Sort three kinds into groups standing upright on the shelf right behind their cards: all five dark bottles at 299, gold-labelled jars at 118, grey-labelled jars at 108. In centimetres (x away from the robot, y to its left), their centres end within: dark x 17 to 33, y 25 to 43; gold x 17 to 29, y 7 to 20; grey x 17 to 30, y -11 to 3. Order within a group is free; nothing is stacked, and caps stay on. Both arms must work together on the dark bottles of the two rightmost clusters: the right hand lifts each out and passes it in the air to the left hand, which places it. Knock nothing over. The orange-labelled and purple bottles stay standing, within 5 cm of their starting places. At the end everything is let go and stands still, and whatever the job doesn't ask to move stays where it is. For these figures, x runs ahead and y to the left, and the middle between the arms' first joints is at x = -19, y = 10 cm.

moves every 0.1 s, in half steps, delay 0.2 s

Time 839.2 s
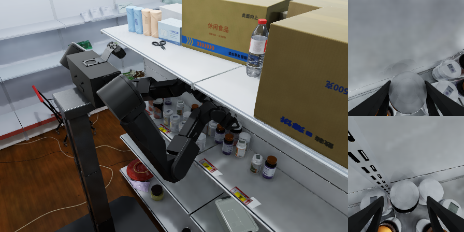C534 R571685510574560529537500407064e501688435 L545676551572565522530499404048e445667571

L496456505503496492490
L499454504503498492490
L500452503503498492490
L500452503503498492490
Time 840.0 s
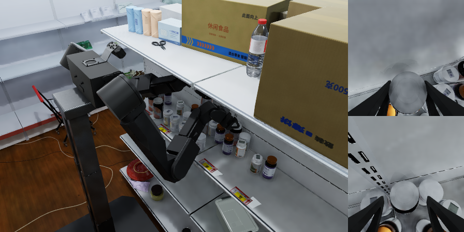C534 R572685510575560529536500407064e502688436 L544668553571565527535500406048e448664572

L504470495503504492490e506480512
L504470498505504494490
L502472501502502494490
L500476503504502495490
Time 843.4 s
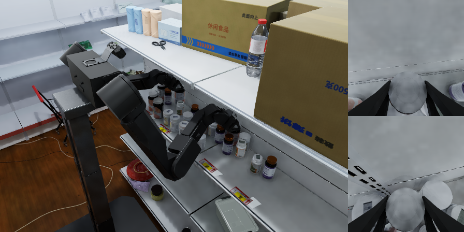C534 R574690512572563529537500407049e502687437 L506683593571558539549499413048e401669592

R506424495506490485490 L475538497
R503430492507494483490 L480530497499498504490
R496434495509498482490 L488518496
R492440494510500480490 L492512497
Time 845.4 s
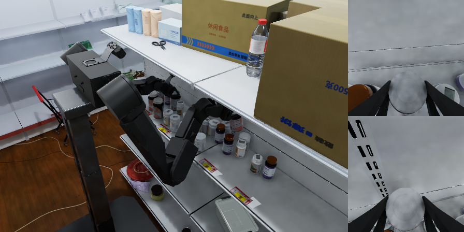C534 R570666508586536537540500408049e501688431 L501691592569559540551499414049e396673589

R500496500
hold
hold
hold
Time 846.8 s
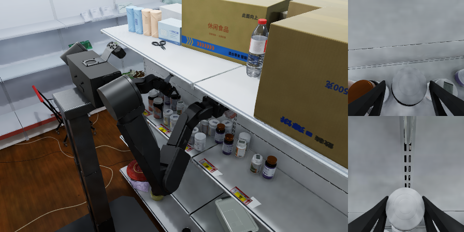C534 R556656514579504562562501421049e494690421 L499689590569562537548500412065e394671590

R440510528487466511490 L499450454505536479517
R441510526484468511490 L499466444504538481514
R446508522483468510490 L498474446504536481514
R448502524483468510490 L500474446501536481507
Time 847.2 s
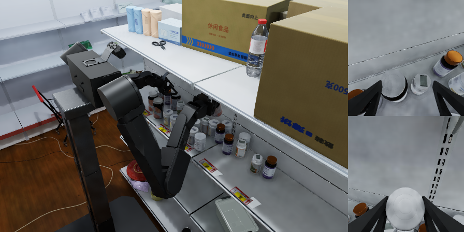C534 R543659521560514579579501439049e496687417 L499681582582553519523499403079e387667594

R453494523484468505490 L500478443501538481500
R452494524484468505490 L500478446501538481500e483494503
R453500523480470503490 L500484450499536484500e489494502
R452502524480468503490 L502488454497532483500
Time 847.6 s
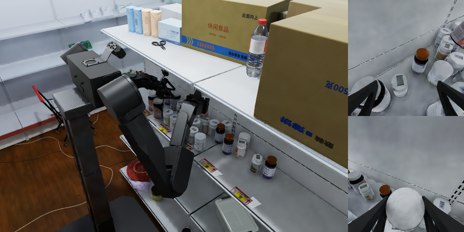C534 R531662525538529588591502460049e502683415 L498679569590543495494499400089e382665595

R452500524480468503490 L504486458499532484500
R456502522479470502490e536480529 L503488455498534486500
R458504524479470502490e534482535 L506488452498536486500
R458506526479470502490 L509484454496534485500
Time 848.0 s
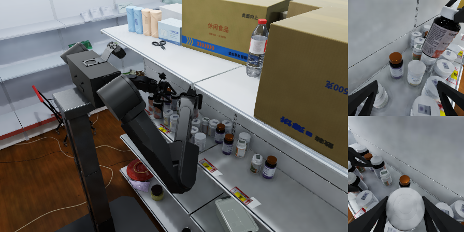C534 R519664530516544589598500482049e509679418 L497679556589534470468498405089e380664595

R459506529480472500490 L510484453493534485500
R459502529483474500490 L511486448493534485500
R476502519489484502490 L515484466496520489500
R485500521496494502490 L527482473496510492500
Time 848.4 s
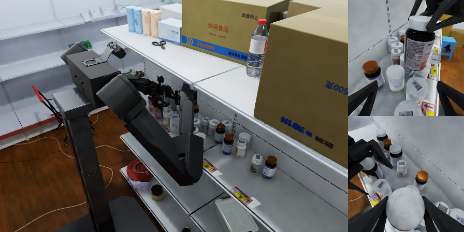C534 R509665533497557582600499504049e515675424 L495680546580526447445498416089e383663596

R487502521 L530480470499510492500
R479500525499496502490 L534476463497510490500
R489498519 L526476472499508492500
R498496513e515488513 L524480481499504494500
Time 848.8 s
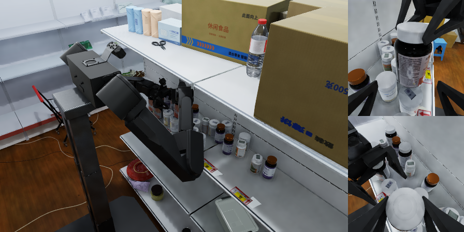C534 R504666536492560580600501510049e516675429 L498680541576523440439498421089e389664596

R500498510e516486509 L523482485499502494500
R500498510 L524478481500502493500
R500498507 L523478482500502493500
R500498507 L523476482500504493500
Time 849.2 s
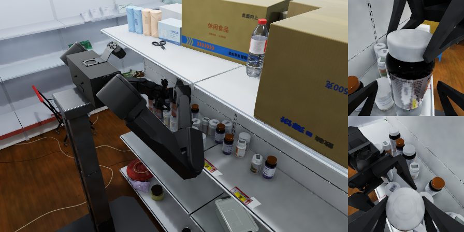C534 R502666539490559580599501511049e517674432 L500680538575522438437497422089e392666595

R500496507 L525478483500502493500
R500496507 L521478485500502493500e522510491
R500494507e511490508 L514478488499504494500
R501494506e511488506 L512478494499502494500
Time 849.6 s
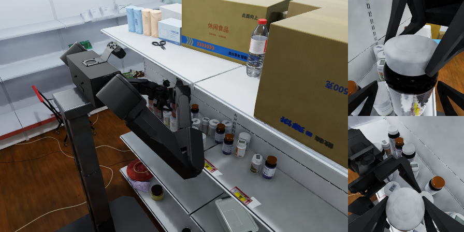C534 R502666539491560579599501510049e517674432 L503680536575522438437498422089e395667594

R503494502 L513476499499500494500
R504494501 L511476498498500493500
R506494502 L511476498499500492500
R504496501 L508482496
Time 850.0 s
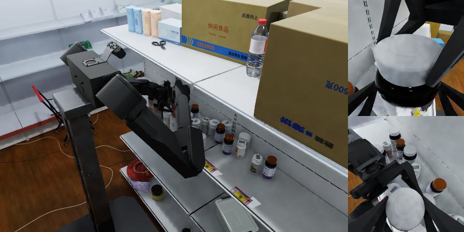C534 R501666540491560580599501511049e518674433 L503680535575523438436498423089e396668593

L505488496
L504490498
L503492500
L501494498
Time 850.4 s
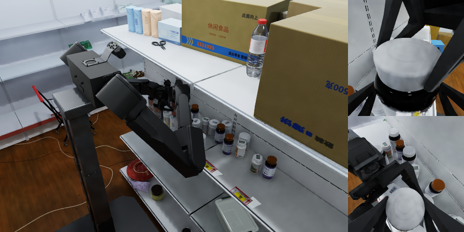C534 R501665540491559580599500511049e518673433 L504679535575521438436498423089e396668593

hold
hold
L500500500500500500460
L500500500500500500460
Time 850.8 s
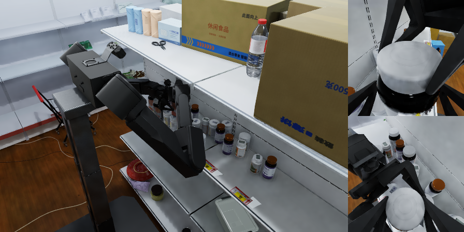C534 R501665540491560580599501511049e518673433 L504678535575521438436499423089e397668593

L500500500500500500460
L500500500500500500460
L500500500500500500460
L500500500500500500460
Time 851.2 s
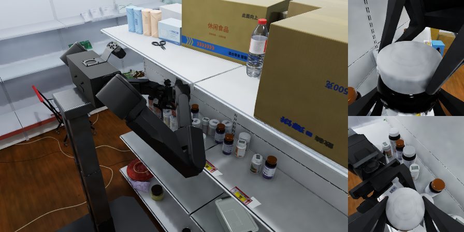C534 R501665540491560580599501510049e518673433 L504678535575521438436499423062e397668593

R502500501498500499521
R502500501498500499521
R502500501500500500520
R497506500
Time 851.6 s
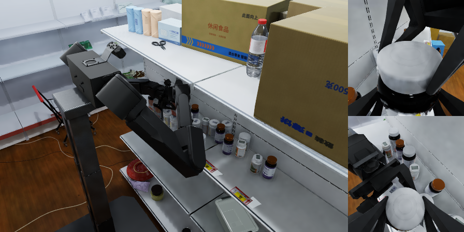C534 R501665540491560580599500511057e519673433 L504678535575521438437499423062e397668593

R497506498
R498506499
R498504499
R500500480 L482500511
R502496460 L463500523500498500490
R508494442 L441500533502490501490
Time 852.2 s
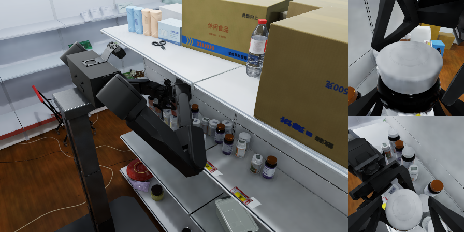C534 R501664540491559580599500511069e519672432 L504678535575520438436499423062e395668593

R513490438501504498500 L425504534502484504490
R527498450500510497500 L417500521500484503490
R538508461497516498500 L421492516501486498490
R553516469496522499500 L421490519503486500490
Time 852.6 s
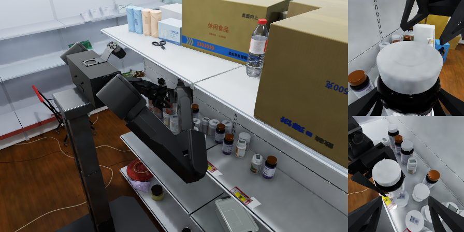C534 R504664531493560579600500509069e519671423 L495679541580522444443498418062e384665594

R560518469496524499500 L422494522502486501490
R565522469494524501500 L420494521502486501490
R570524469493526500500 L422496522503486502490
R573526469493526500500 L425496524502486501490e416452493
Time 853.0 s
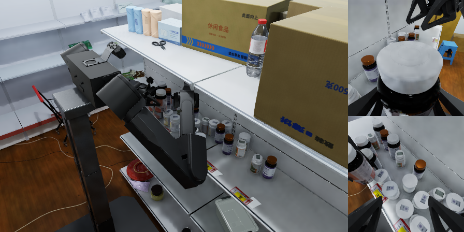C534 R513666525503562578600501496069e518669416 L481679546586522454453498412062e368661594

R568526468493524500500 L427496528502486501490e422446492
R571528468492526501500 L431502536502484501490
R571528468492526501500 L433504540503486502490
R571528468493526502500 L443510547505486504490
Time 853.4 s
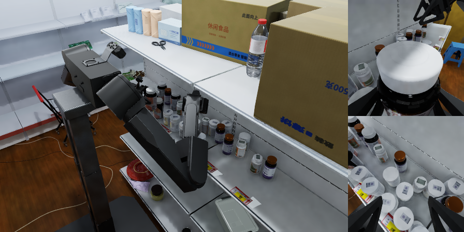C534 R526670519515566574598500480069e517668411 L468679552591522465465498406062e353652593

R569528467493526502500 L450514550502486504490
R570528465492528501500 L459518556500486503490
R569526467492526501500 L460528565502484504490
R569526467493526502500 L464536573504482505490
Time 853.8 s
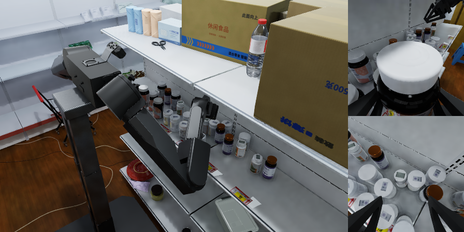C534 R538675514526569568593501463069e516667408 L459680561594522475474499403062e345641593

R570528465493526502500 L464536573501484506490
R570528465493526502500 L468532573502484504490
R570528465493526502500 L469534576504484505490
R570526465493526502500 L473534577502484504490
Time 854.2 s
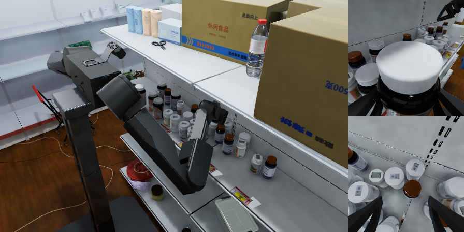C534 R550679509535572560586501449069e516667407 L453685573597521485485498401062e342635594

R572522466493528502500 L476534579503482502490
R571524468495526504500 L488534581502482501490e494514491
R572520473496526502500 L494536575502482501490e498528489
R549510484497518500500 L499524552500486500490
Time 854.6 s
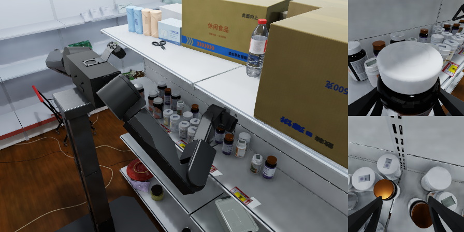C534 R562686502542576549576501435069e516667407 L449691586598522496496499400062e341634594

R539512491499514502500 L504528535497490500490
R539514494502514501500 L513522537501492498490
R544516490499516502500 L517526537500490497490
R530508493500510500500 L505520524500494500490
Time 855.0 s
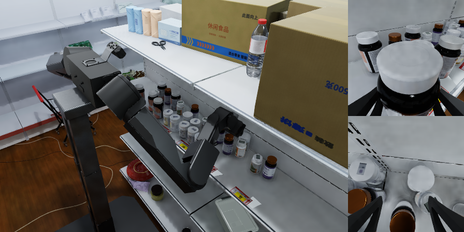C534 R571689498546578542567500426069e517667409 L450696596598522504504499400062e341638592

R523504499500506500500 L504518515
R520506500500508500500 L506520512502498501490
R522506501500508500500 L512518511
R519506501 L507518510499496502490
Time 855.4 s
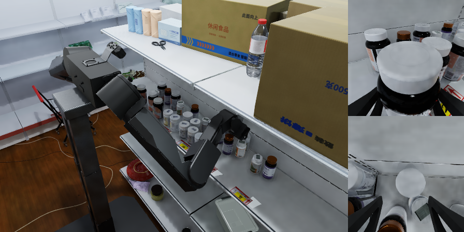C534 R576692496548579538562500422069e517667410 L452699600598520507507499400062e343643591

R516504502500504500500 L504516508
R510500503 L505514506
R505494506 L506514505500498500490
R504494505 L507514508
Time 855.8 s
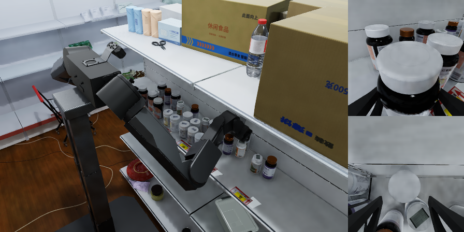C534 R579694496549579537560500420069e518667411 L453702602597520509510499400062e344647590

R505494504 L505512504
R505494504 L502508504
R505496504 L499504502
hold
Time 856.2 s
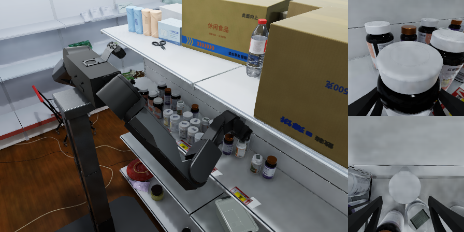C534 R579694496549579537560500420069e518667412 L455704603597520510511499401062e345649590

hold
hold
hold
R508506506 L499502502502498501518
R518512513 L499502502502498501518
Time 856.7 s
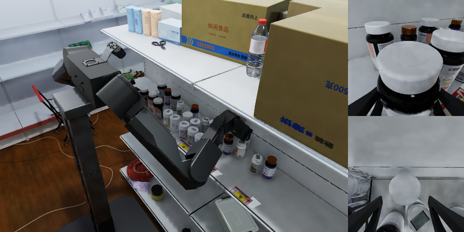C534 R580694496549579537559500420069e518667413 L455704603597520510511499401062e345649590

R519520514 L498484496499500502516
R516526512 L498464496
R508528506 L495440496
R503524502 L487428501502500501500
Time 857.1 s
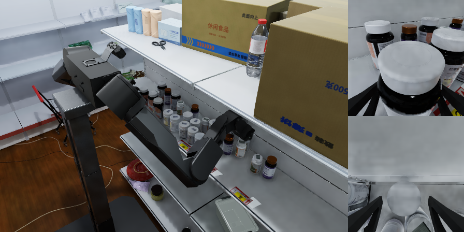C534 R583695499550578537559501419069e519668415 L455704602597521510511499401078e345648590

R499512502 L491424498502498504500
R497508500 L498424493501498506500
R496504502 L507424490501502506489
R496504502 L510426493501502508489
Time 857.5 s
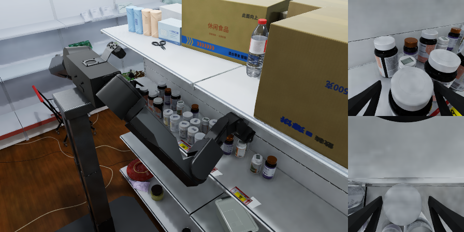C534 R584698499550579537559501419069e519668416 L454692603596523513513499401078e342639593

R496504502 L522442497499502512492
R496504502 L536450494499504514500
R497504500 L552464496500504517500
L560480489497504520500
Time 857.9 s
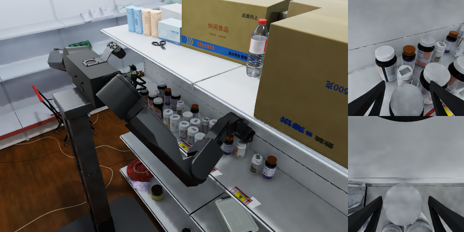C534 R584698499549579537559501419069e519668416 L456683603593534512513499401066e343632595

R500502500498500499460 L570492479496504519500
R500502500498500499460 L569500477495504521500
R499502502500500500460 L567502483496502522500
R499502502500500500460 L564506487496500522500
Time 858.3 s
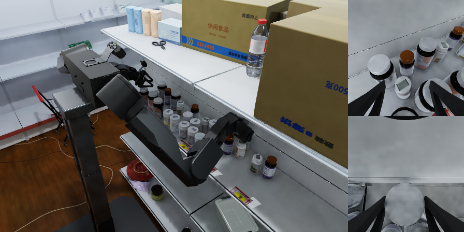C534 R584699499550579536559500419054e519668416 L467680602586550509511500401066e350639597

R497502500500500500460 L553508492497500518500
R498502499500500500460 L541508495498500513500
R497484500 L519508501500498507500e526522499
R500466500 L506506505e508514496
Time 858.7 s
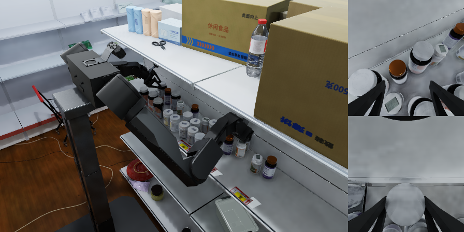C534 R584699499550579536559500419052e519668417 L478681599578562506508499400066e363648600

R498448503501498498490 L499506502
R499432512504496495490 L496504505
R491422518506490492490 L496504505
R486422519507488490490 L496504505
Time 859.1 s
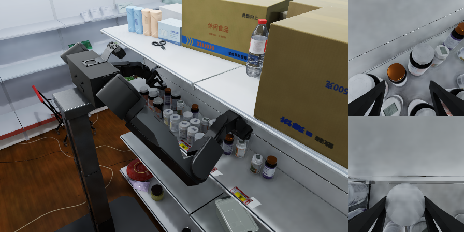C534 R582695500548580536560500420052e520667417 L481682598577564507508500400066e366650600

R477424518509486487490 L496504502
R474426515512486487490
R484446505510492490490
R486454495510494490490
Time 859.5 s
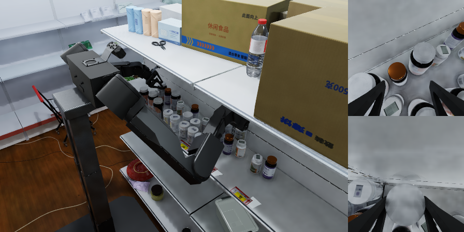C534 R578684505548576543566500425052e521665416 L480682599577564507509500400066e366650600

R483458493508494489490
R480458490508494489490
R483470493508496493490
R487474491506496495490
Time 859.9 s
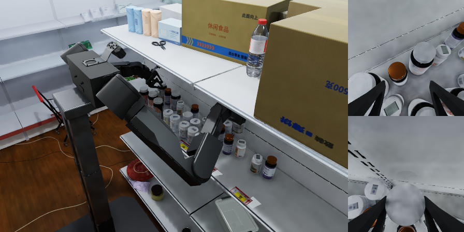C534 R575676506551571550570500428052e521665414 L480682599576564507509500400066e366650600

R490476490506496495490
R491478488505498494490
R490480490505498494490
R489480492505498494490
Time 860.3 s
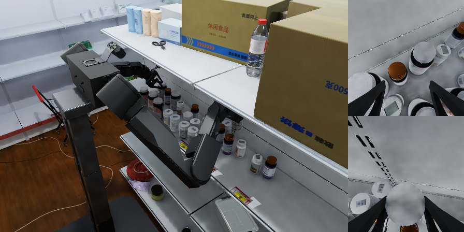C534 R572672506551567554572500431052e520665412 L480682599576564507509500400066e365650600

R491482488504498495490
R493482490504498495490
R498486489
R499490492
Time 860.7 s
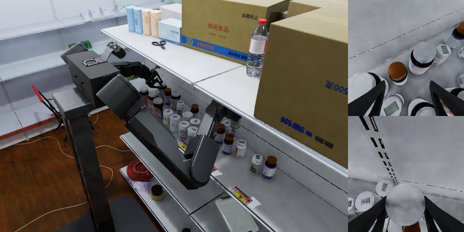C534 R570670506552564556573500432052e519665410 L480682599576564507509500400066e365650600

R502492491
R502492491
R502492491
R502492491
R500494493
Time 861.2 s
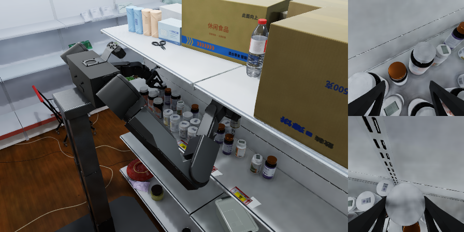C534 R569669505552564557574500432052e519665410 L480682599576564507509500400066e365650600

hold
hold
hold
hold
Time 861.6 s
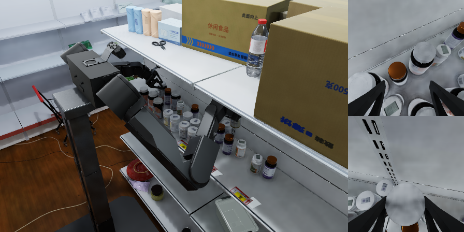C534 R569668505553563557574500432052e518665408 L480682599576564507509500400066e365650600

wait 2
R487490498505494496490
R471480496509486494490
R453480490510482490490
R446480490511480488490
R437500498508482493490
R438512507505488496490
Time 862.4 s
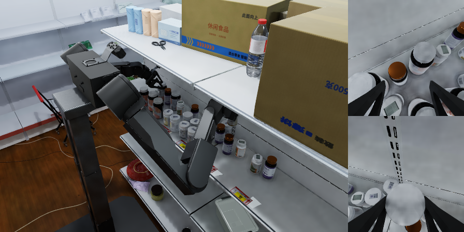C534 R563665504550556566580500440052e516665403 L480682599576564507509500400066e365650600

R435512527500490500490
R436508540495494504490
R433504557496492505490
R436492567496492502490
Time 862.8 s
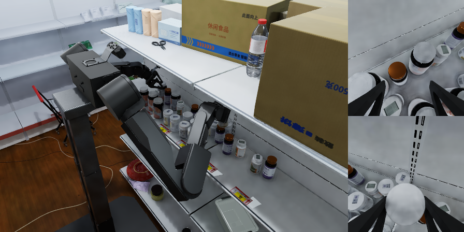C534 R552668504546556569584499445052e512666400 L480682599576564507509500400066e365650600

R443490565496494502490
R443490567498494503490e511530580
R443496565496494502490
R443494567496494502490
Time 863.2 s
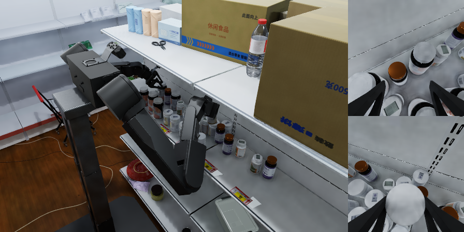C534 R541669514542562567585500447052e513672411 L480682599576564507509500400066e365650600

R444494566496492502490
R445492568499492502490
R450498565497494500490
R447500568496490502490e518492573
